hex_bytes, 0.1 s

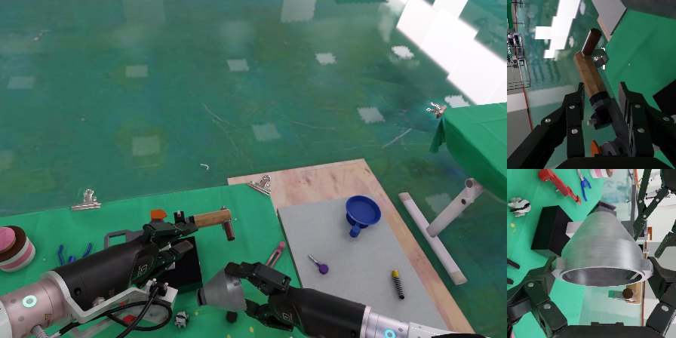R 2 576 215, -86 34 39, -22 -92 31, 92. L -83 537 289, 57 49 65, -25 87 -44, 37. Camera 763, 6 75 65, 100 -7 0

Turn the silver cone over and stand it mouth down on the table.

8268A17DA77C83388E30B83C8307D17768427519BD
